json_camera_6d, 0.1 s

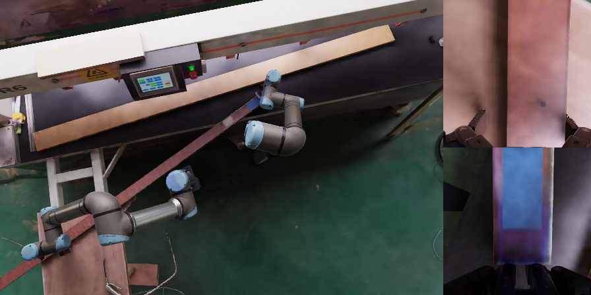R 271 -318 1759, 0 15 99, -58 -80 12, 14. L -896 541 1626, 0 15 99, -59 -80 12, 88. Camera 1701, 0 -15 -99
{"right": {"position": [0.271, -0.318, 1.759], "rotation": [-0.812, 0.576, -0.091, -0.583, -0.803, 0.122], "gripper": 0.014}, "left": {"position": [-0.896, 0.541, 1.626], "rotation": [-0.808, 0.582, -0.086, -0.589, -0.799, 0.124], "gripper": 0.088}}

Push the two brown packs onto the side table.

{"right": {"position": [0.255, -0.310, 1.758], "rotation": [-0.807, 0.584, -0.091, -0.591, -0.798, 0.121], "gripper": 0.014}, "left": {"position": [-0.895, 0.547, 1.627], "rotation": [-0.805, 0.587, -0.087, -0.593, -0.795, 0.124], "gripper": 0.087}}
